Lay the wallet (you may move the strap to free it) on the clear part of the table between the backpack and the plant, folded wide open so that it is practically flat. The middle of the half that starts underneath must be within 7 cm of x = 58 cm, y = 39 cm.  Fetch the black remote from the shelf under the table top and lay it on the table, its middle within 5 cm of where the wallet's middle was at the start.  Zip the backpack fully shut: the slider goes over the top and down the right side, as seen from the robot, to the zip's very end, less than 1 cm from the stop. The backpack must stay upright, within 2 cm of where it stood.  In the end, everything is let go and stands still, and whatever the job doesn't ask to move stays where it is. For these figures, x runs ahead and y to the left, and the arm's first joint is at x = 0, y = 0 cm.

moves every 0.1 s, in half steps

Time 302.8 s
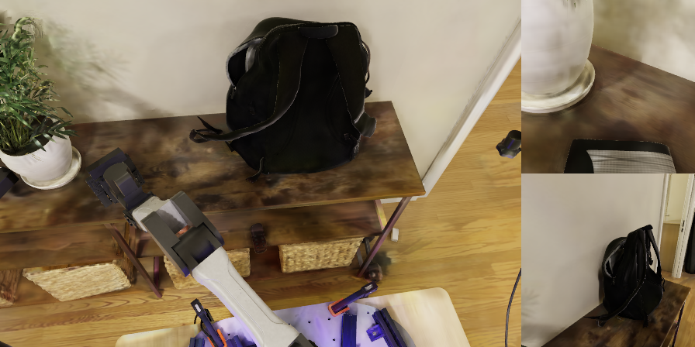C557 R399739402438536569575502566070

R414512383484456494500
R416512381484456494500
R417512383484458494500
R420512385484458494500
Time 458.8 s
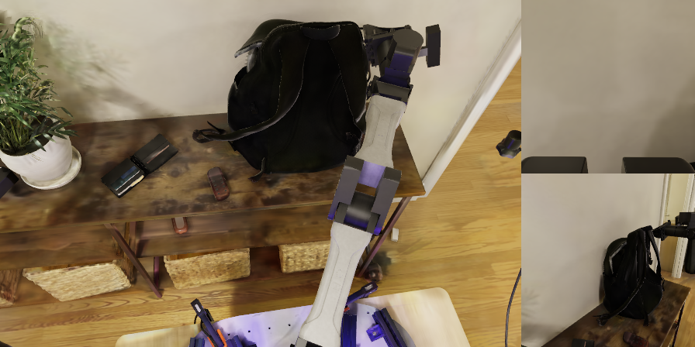C557 R565656457504501600527596498002

R537548507501512525498
R534546507498514523498
R529540507499512516498
R529540507498514514498
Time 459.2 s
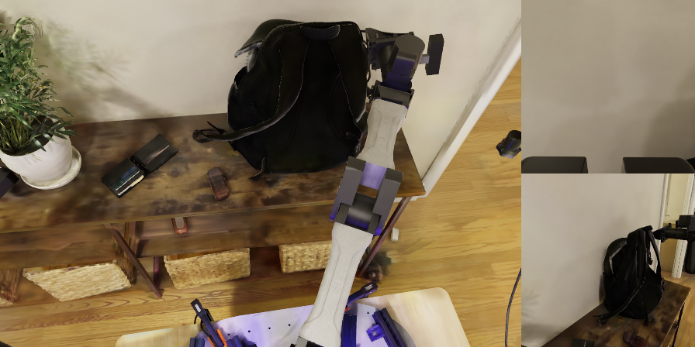C557 R567658457505502600518598497002

R532544507498514514498
R532542507498514511498
R532544507499514513498
R533546508498516514498
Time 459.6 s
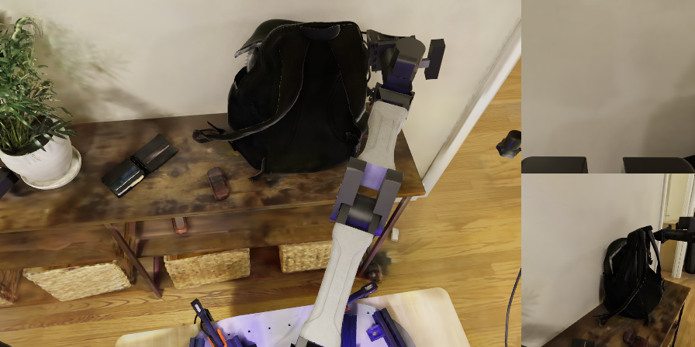C557 R568660457506502600512599497002

R532544507498516511498
R529540507498514509498
R526538507497514506498
R524536506497514503498
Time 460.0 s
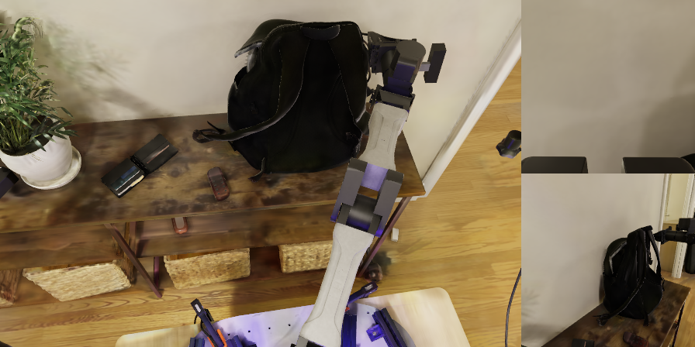C557 R569661457507502600508600497002

R524534506497512503498
R522532506499512501498
R522530506499512501498
R514524505499510501498
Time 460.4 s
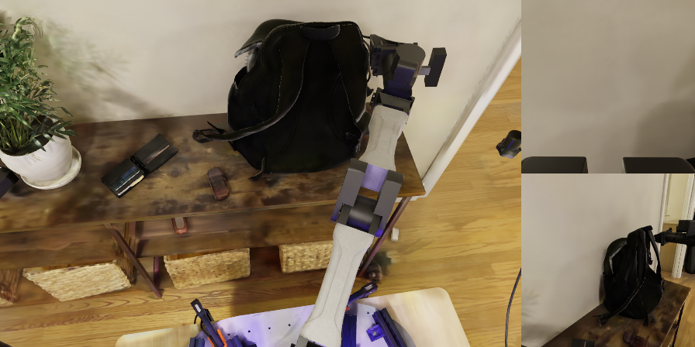C557 R571664457511503599507600496002

R507514504499506501498
R501506501
hold
R494498500
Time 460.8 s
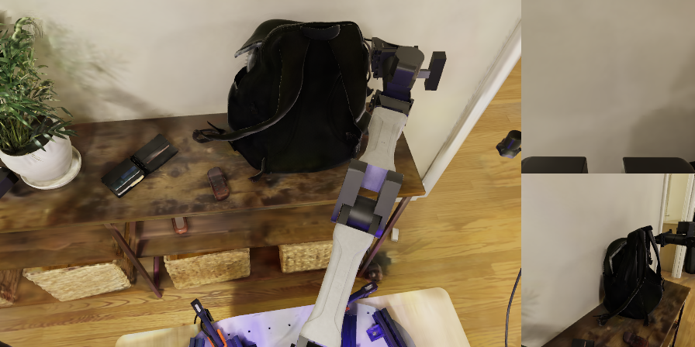C557 R572666457513504599507600495002

R494496500
R493496499
R493494499
R493494499
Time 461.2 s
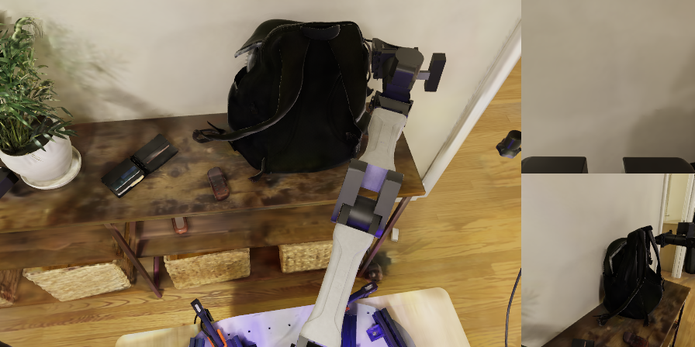C557 R573667457514503599506600496002

R493492499
R493492499
R493492499
R493492499
R493492499
R493492499
R493492499
R493492499
R494492500
R494492500
R497498500501498501498
R503504500503500503498
R507510501505502507498
R511516502506504508498
R516520503508504510498
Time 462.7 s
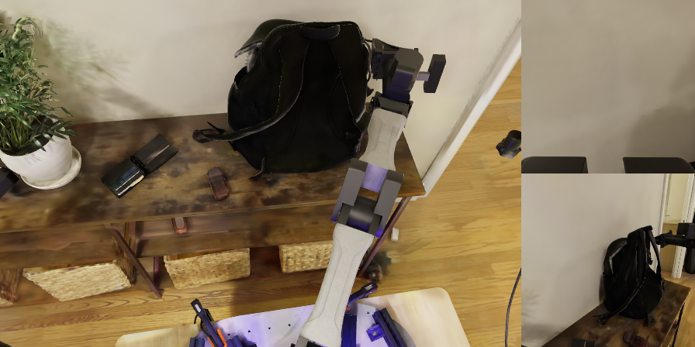C557 R573667457514503599504600496002

R519526503508506510498
R521532503505508512498
R524538503504508514498
R526544504504510514498
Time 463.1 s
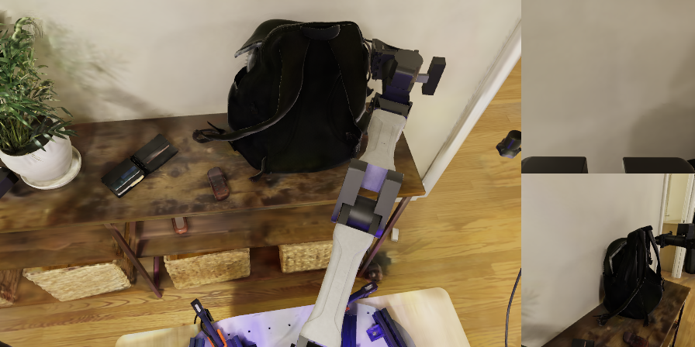C557 R573667457514503599499600497002

R529550504501510514498
R531554504499512516498
R534560504498512514498
R534564504497514516498
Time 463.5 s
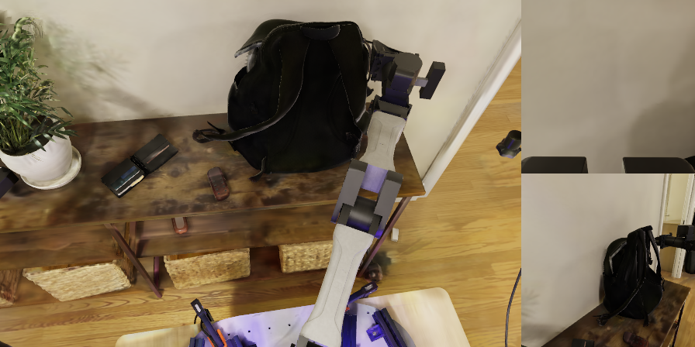C557 R573668458515503599493600498002

R534566504495514514498
R531560504495512512498
R530560503493512510498
R527560503493512510498
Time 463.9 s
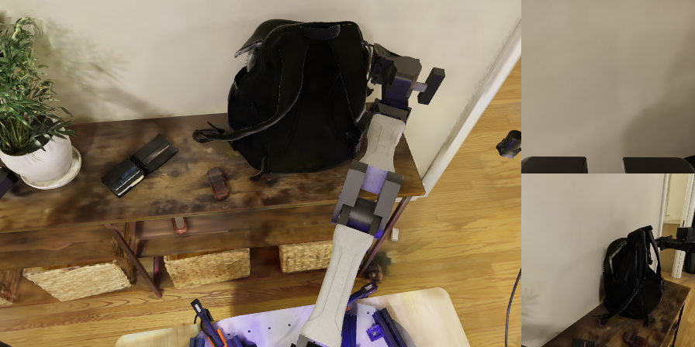C557 R575671458517504598488599498002

R527558503493512510498
R527564503492512512498
R530568503491514513498
R528568501492514512498
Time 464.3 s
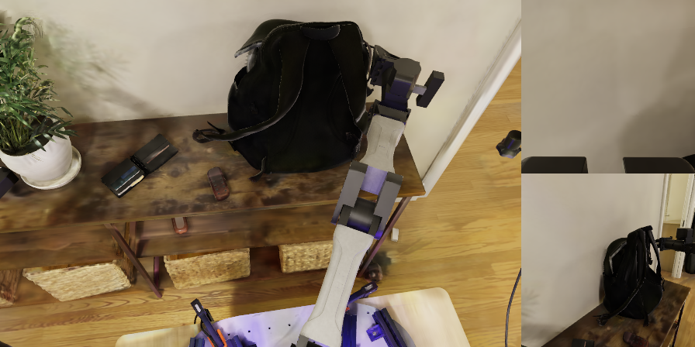C557 R575673458518505598484599498002

R526562501492512509498
R523558502492510506498
R523558502492510506498
R523558502490510505498
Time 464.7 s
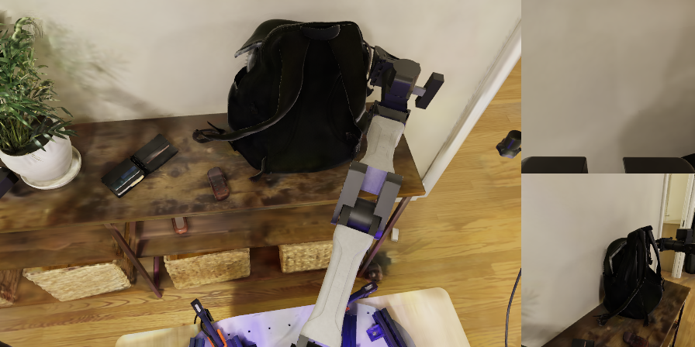C557 R576674458519506598482598498002

R523558502492510503498
R520550502492508503498
R514536499493506502498
R506518500
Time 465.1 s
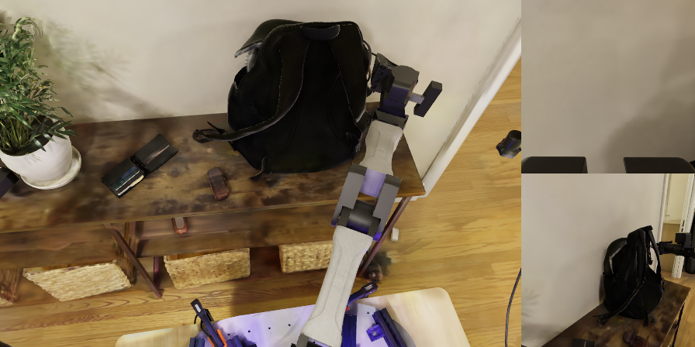C557 R578680458523508597480598496002

R500508497
R499504499
hold
hold
hold
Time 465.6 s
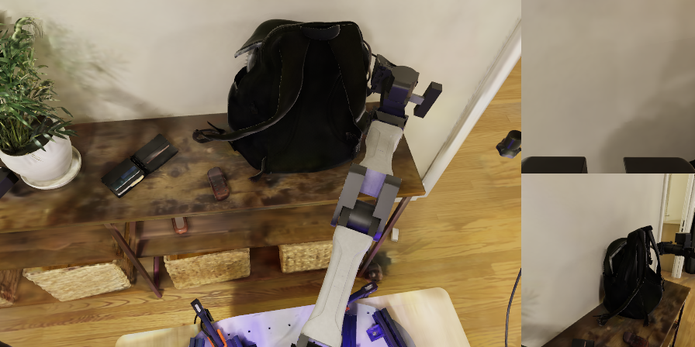C557 R578681458524510597480598495002

hold
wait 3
R499504499500498503498
R501510499499500507498
R501514499498500509498
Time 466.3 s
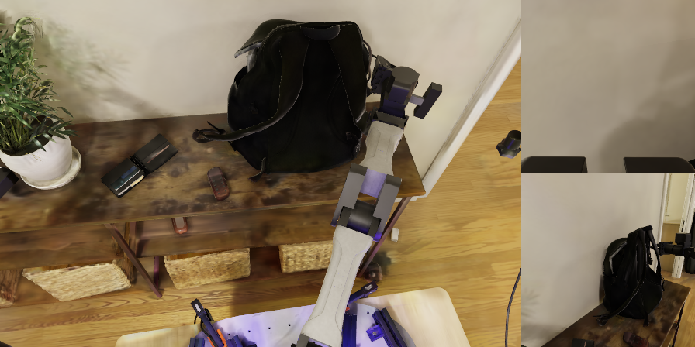C557 R579681458524510597479598495002

R501516499498502511498
R503520500498502514498
R504522498498504517498
R503524500497504519498
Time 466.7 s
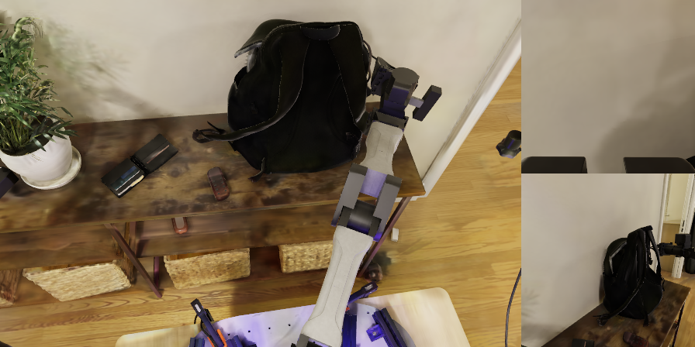C557 R579683458524512596476597494002

R503528500495504520498
R503530500496506523498
R503532500494506524498
R503536500494506524498
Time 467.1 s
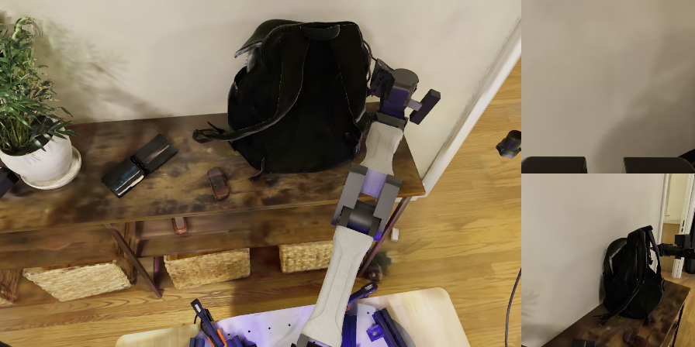C557 R579684457524515596468595493002

R501540501493506526498
R501536501494506519498
R501532501495506514498
R501526501496504510498
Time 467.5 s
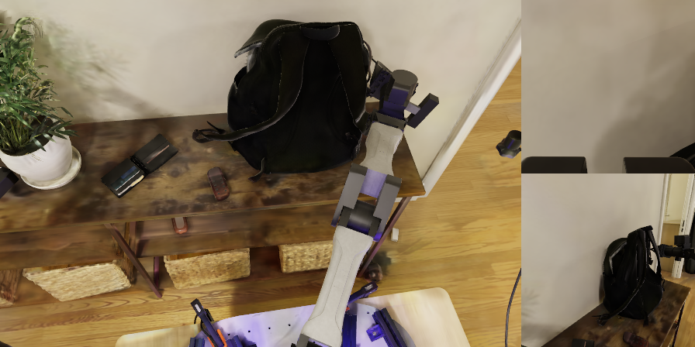C557 R579686457524518595461592492002

R500524503496504507498
R500524503497504506498
R500522503497504506498
R499518501
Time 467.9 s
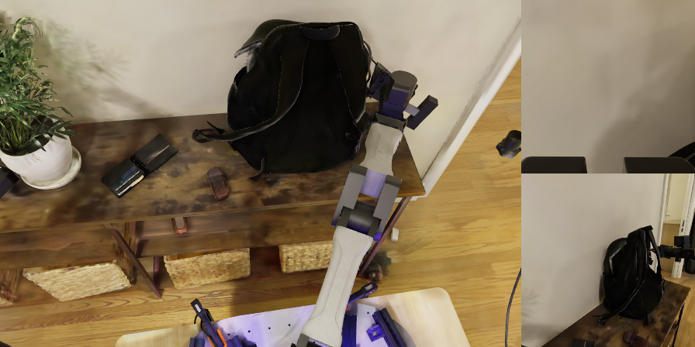C557 R579687457524519595459591492002

R499514501
R499514501
R509506502501506499520
R516496503505512497520
R519490503507514495528
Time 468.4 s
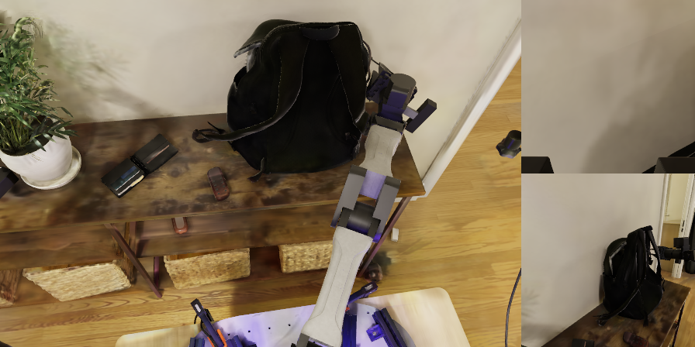C557 R580690457525521594458590491024

R519464503512514492508
R515436492516504488508
R509422478519494482500
R507414468519488479500
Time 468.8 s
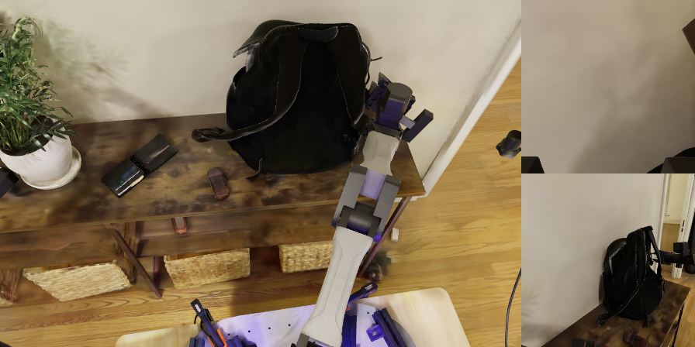C557 R581698455528525593457590489030

R505392461521480476500
R509386460523476472506
R513382455524476468505
R517376454526474459510
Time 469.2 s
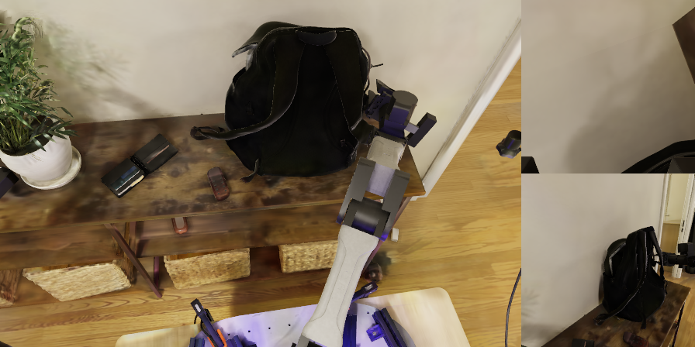C557 R579700450520526595461591483034

R519368452530474452507
R518344471537480456510
R521316489543488461505
R524290506549494466500
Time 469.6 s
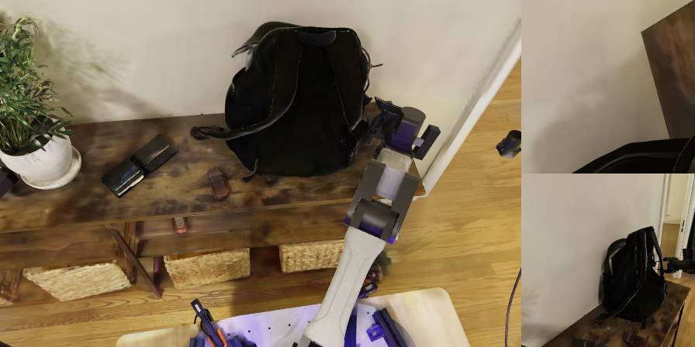C557 R579710442510532594470591472046

R523286510549498469500
R525288511549500472500
R526288510548500473500
R526296510547502475500
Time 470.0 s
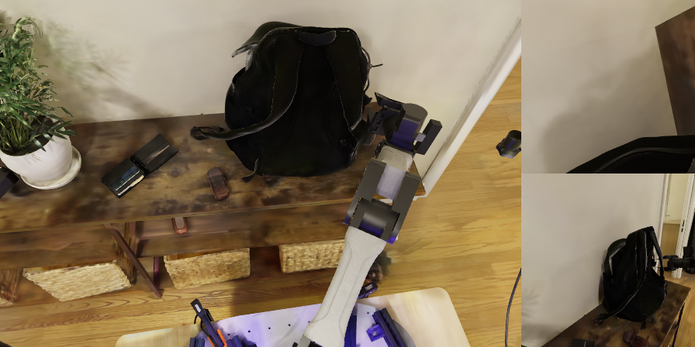C557 R578704443508527596474593475046

R523318510543504479500
R522358506534504483500
R519404490527498479500
R517450478519492476500
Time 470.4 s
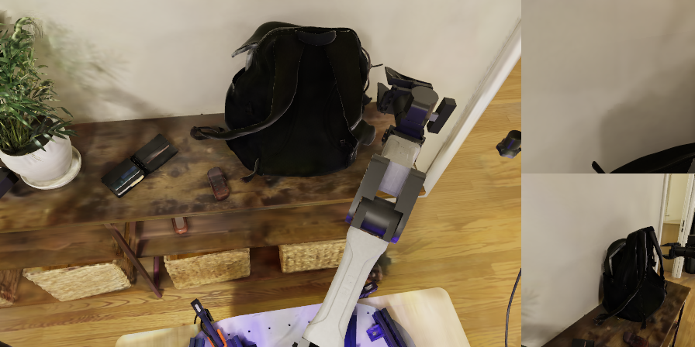C557 R581683444509511599483598491046

R510484471509490475500
R505500480505492483500
R498498485503490484505
R492488488505490483505
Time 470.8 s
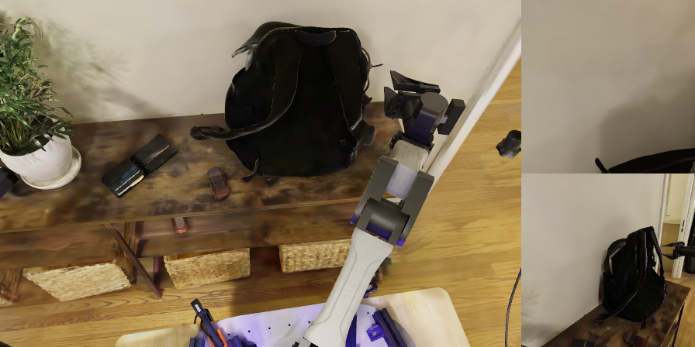C557 R583684440506509599491599492049

R489484485506488481500
R495484482506490481500
R500482482507490480500
R502482486506492484500
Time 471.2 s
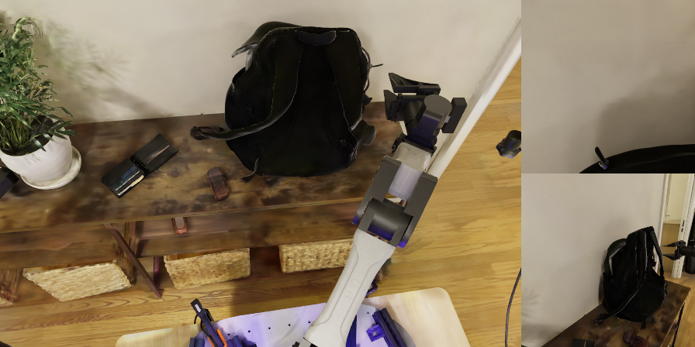C557 R582683438502507600499600493051

R500484492507494490500
R497486497505496494500
R493488499
R494490500
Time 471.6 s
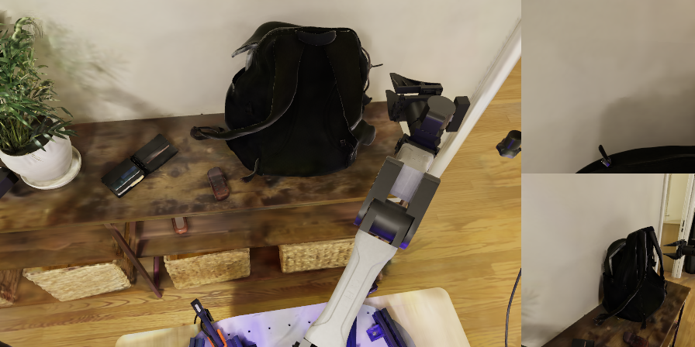C557 R583682437500506600502600494051

R496492502
R496492502
R497492500
R497494500
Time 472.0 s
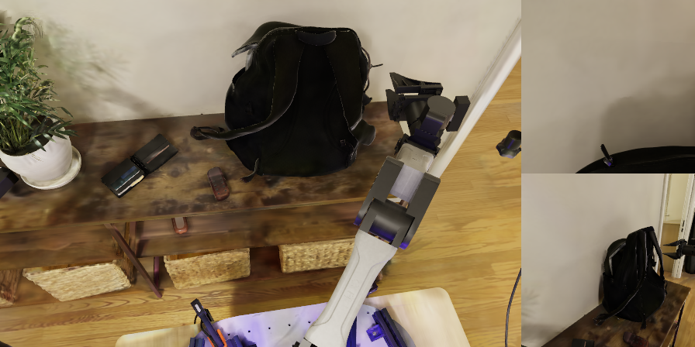C557 R583682437500505600503600495051

R499496501
hold
hold
hold
R495516488495502485495
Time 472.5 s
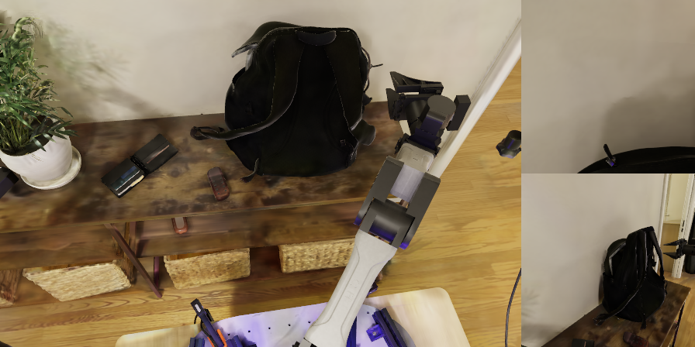C557 R583681437500505600503600495051

R493528472490504469495
R491538459488504457492
R494536459489506447500
R498534460490506442491
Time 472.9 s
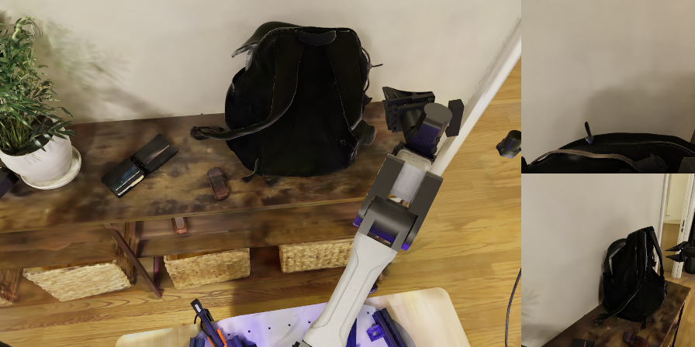C557 R580686431500511599518598489039

R501538460491508441500
R504540463490508440491
R502542462490508440500
R500544465490508440492
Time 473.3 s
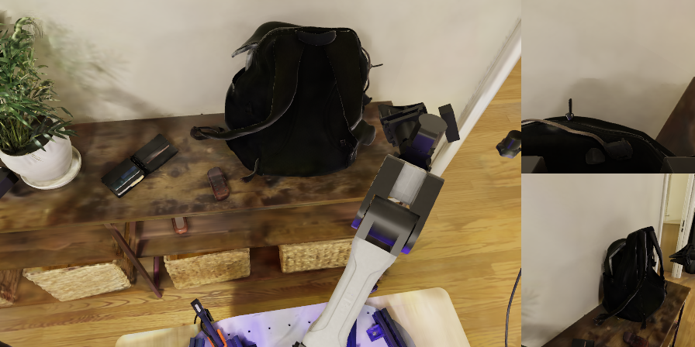C557 R578692422504517598546587483028

R495544466490508440500
R488546468488508438492
R483550468487506440495
R474556469484504443491
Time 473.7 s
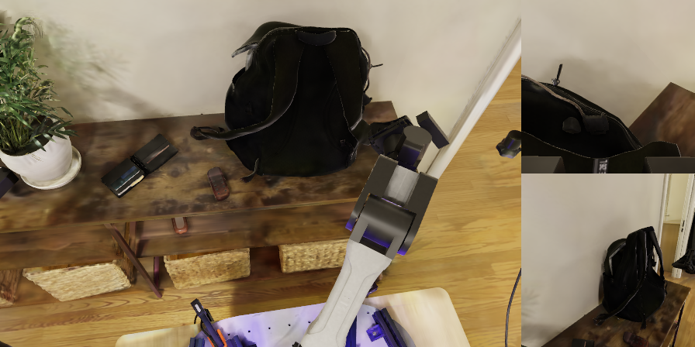C557 R574699416509522597568570478017

R470560470483502444500
R479548478488504457500
R478550480486504458496
R475554477485504457500
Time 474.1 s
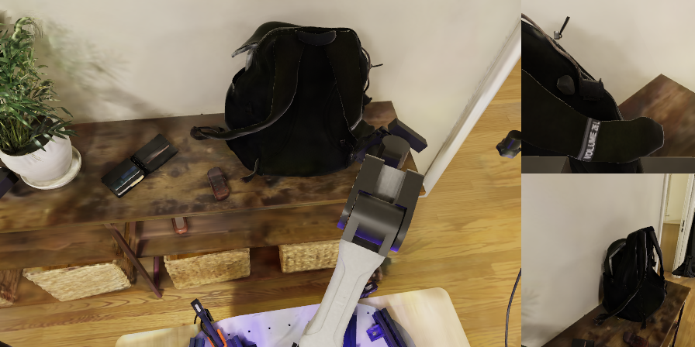C557 R567706412511527596580554476012

R481546480487504461500
R473554479485504460500
R472556477485504457500
R479550478487504464500
